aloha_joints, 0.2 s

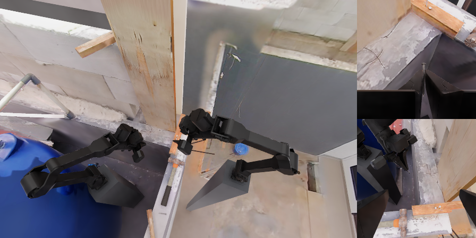R joints -1 70 74 -45 0 -1, 143 -56 287, 31 69 -65, 92 -40 1, 86. L joints -1 65 31 -17 12 15, 171 133 90, 26 -61 -75, -92 -39 0, 2. Camera -176 -35 975, 49 -3 -87, -5 -100 1
[-0.019, 1.127, 0.543, -0.293, 0.216, 0.255, 0.02, -0.011, 1.223, 1.293, -0.787, -0.001, -0.013, 1.00]

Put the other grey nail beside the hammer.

[-0.265, 1.061, 0.532, -0.378, 0.153, 0.189, 0.00, -0.011, 1.223, 1.293, -0.787, -0.001, -0.013, 1.00]
